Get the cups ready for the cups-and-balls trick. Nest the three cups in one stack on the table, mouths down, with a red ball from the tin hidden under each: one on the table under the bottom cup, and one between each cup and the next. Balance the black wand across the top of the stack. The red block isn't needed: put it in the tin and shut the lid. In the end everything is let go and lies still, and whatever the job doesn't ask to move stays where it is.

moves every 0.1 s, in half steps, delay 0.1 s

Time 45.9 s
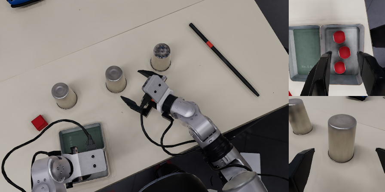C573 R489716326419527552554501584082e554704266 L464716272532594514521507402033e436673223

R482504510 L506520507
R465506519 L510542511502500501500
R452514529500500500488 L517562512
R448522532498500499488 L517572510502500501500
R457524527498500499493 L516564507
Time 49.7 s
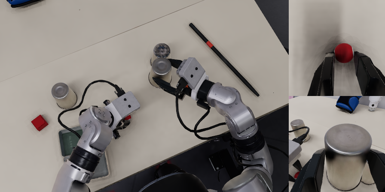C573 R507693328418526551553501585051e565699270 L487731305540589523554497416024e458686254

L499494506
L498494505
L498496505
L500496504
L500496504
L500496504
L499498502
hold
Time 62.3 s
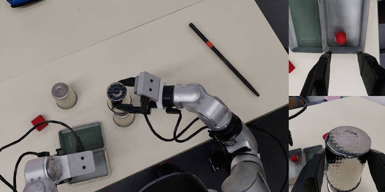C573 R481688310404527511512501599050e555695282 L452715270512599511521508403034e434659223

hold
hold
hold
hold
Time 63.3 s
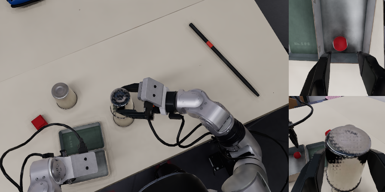C573 R483693307404526511512503599050e558697278 L453723270513599511521508403034e434664224

R498540495 L502550510
R497542497 L499526506
R495542496 L500510504
R495542496 L499500502502500501466
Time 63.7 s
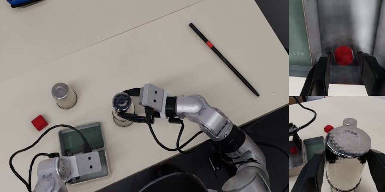C573 R483700307404526512513502599051e560699273 L453731272512599511522508403034e435668227

R495538496 L501500503502500501466
R497522497502498501526 L503500503502500501477
R497510497502498501526 L504500502502500501477
R495502496500498500522 L504500502500502500477
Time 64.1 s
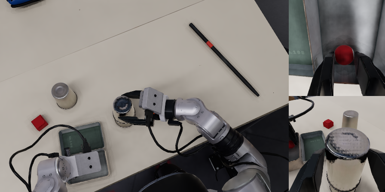C573 R483705307404526512513501599062e561700271 L453731272511599512522509403024e435668227

R498504495500498500505
R498504495
R497502497
R497502497
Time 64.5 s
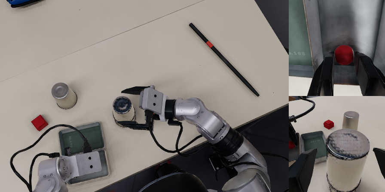C573 R483705307404525511512501599075e561700271 L453731272511599512521509403024e435668227

L500476500
L499454497
R523494497 L502434501503498499490
R546488494 L508430506502498495490
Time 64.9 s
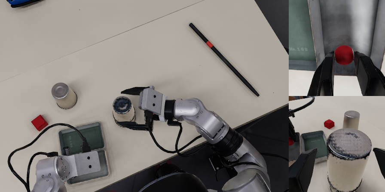C573 R483705307404526511512501599075e561700270 L452726272511599511521509403024e435666227

R567482497501504498500 L528424530505490485490
R571478499 L545420551504484476490
R587490521496514494464 L565416575505476465490
R600502545493524490464 L567416585505468460490
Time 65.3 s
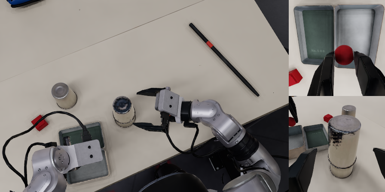C573 R495705306405529513514501599069e569698267 L459713278519597515526509404024e435663231

R617516566490534484477 L569416590505466459490
R625524578488540482495 L567416589504466458490
R633530584487544479500 L560424582504468462490
R635532585487544479500 L551432571505472465490
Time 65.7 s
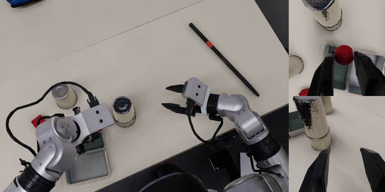C573 R514708316413539529533504594040e576694264 L472700294538590522542504410024e439663245

R640532585486546476500 L534450552504478476490
R640534585486546476500 L522458538504484482490
R640536583486546476500 L510474522502490490490
R642534584489546475500 L504484511502494495490
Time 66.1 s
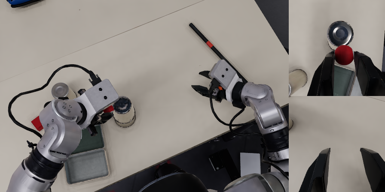C573 R536715330428553545556507583040e579690265 L479692302547584528553499415024e444663252

R631530574490542478500 L500490504
R617526566491536481500 L501490503
R589520546492526483500 L501490503
R569518531493520486500 L501490503
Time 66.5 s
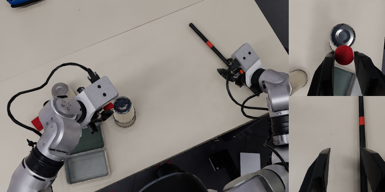C573 R555720342446563555573504568040e579686271 L479692303548583529555498416024e444662253

R541508516497512492500 L501492503
R524498511500506496500 L501494503
R515492507
R511490505
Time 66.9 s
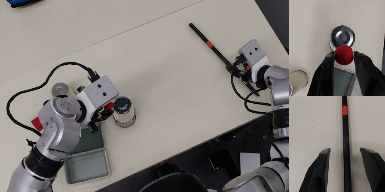C573 R561723345452567556578503563040e578685274 L479691303548583530555498416024e445662253

R511490505
R510490507
R508492506
R507494503
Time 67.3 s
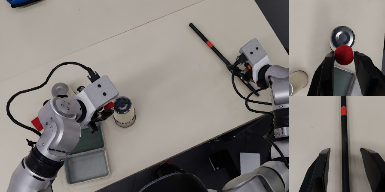C573 R561722345452567556578502563040e579685274 L479691303548583530554499416024e445662253

R504496502
hold
hold
hold
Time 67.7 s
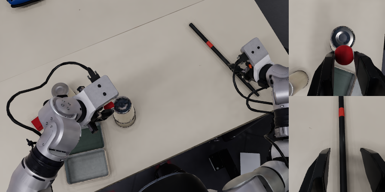C573 R562722345453567557578502563040e579684274 L479691303548583530554499416024e445662253

L515508507
L528516515
L536526518
L533532519
L518536513
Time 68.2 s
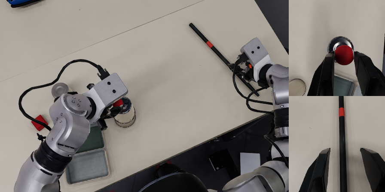C573 R562722345453567557578502563040e579684274 L485693306549582529554498416024e448664256

L506536507
L497524503
L497512501
L497506501499500502517
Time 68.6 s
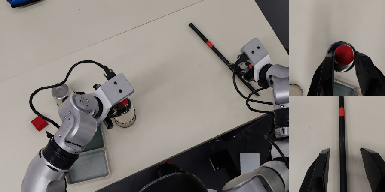C573 R562722345453567557578502563040e579684274 L487697307549582530555498416024e449667257

L498506499499500502517
L496506498499500502514
L498504499
L499504497
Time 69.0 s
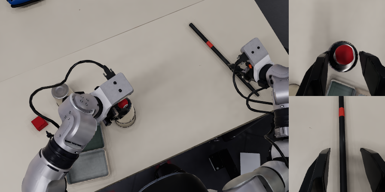C573 R562722345453567557578502563040e579684274 L486697307548582530555498416039e450667257

L498504499
hold
hold
hold
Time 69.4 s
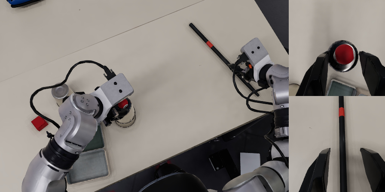C573 R562722345453567557578502563040e579684274 L486698307548583530555498416039e449667257

L488482492
L478464486
L470458484
L472464485502500496500
